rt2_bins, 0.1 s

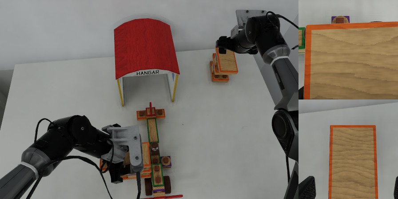R 543 -306 173, 48 -7 -88, -14 -99 0, 74. L 215 63 152, -5 -50 -87, -100 1 5, 63. Camera 31 36 772, 50 -6 -86, -11 -99 0

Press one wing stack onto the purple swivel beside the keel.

0 128 128 128 128 128 128 51 128 128 128 128 128 128 193
